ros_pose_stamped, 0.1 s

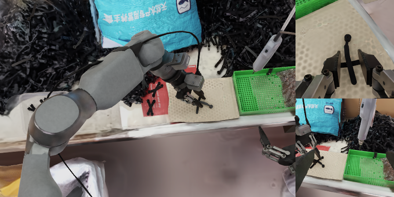R 425 -328 232, 93 27 -26, 28 -96 1, 100. L 558 -163 39, -19 -59 -79, -95 32 -1, 25. Camera 101 5 1143, 39 1 -92, 1 -100 0
right_pose: {position: {x: 0.4247, y: -0.3285, z: 0.2319}, orientation: {x: -0.787, y: -0.116, z: -0.601, w: 0.083}}
right_gripper: {position: 0.1004}
left_pose: {position: {x: 0.5584, y: -0.1630, z: 0.0390}, orientation: {x: 0.551, y: -0.767, z: 0.194, w: 0.264}}
left_gripper: {position: 0.0250}

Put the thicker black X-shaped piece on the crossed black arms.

left_pose: {position: {x: 0.5585, y: -0.1605, z: 0.0509}, orientation: {x: 0.563, y: -0.760, z: 0.194, w: 0.259}}
left_gripper: {position: 0.0255}
